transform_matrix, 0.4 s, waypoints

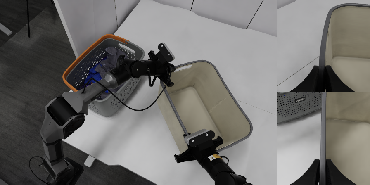R 287 -80 255, 55 58 -60, 74 -67 4, 6. L 522 78 288, 69 -47 -55, -61 -79 -10, 7. Camera 5 -28 942, 46 23 -86, 45 -89 0
right matrix: 0.375 0.745 0.552 0.287 0.465 -0.666 0.583 -0.080 0.802 0.038 -0.596 0.255; gripper: 0.006
left matrix: 0.383 -0.610 0.693 0.522 -0.404 -0.786 -0.469 0.078 0.831 -0.101 -0.548 0.288; gripper: 0.007

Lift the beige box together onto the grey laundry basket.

right matrix: 0.345 0.749 0.565 0.290 0.472 -0.659 0.585 -0.080 0.811 0.065 -0.581 0.264; gripper: 0.000
left matrix: 0.355 -0.607 0.711 0.521 -0.396 -0.786 -0.474 0.079 0.847 -0.114 -0.520 0.303; gripper: 0.000
